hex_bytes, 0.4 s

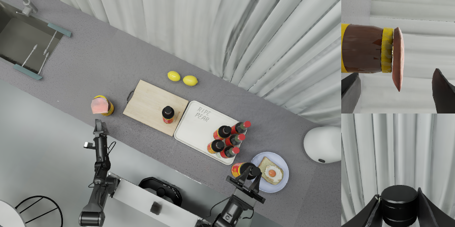R 297 886 -20, 54 -5 84, 84 0 -54, 31. L -360 1247 218, -10 -1 99, 1 -100 -1, 72. Camera 1418, 0 98 21, 100 0 0

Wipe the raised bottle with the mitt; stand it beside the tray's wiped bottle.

7FE80E8027FE8017F5FFE8087FE7FE800800800469
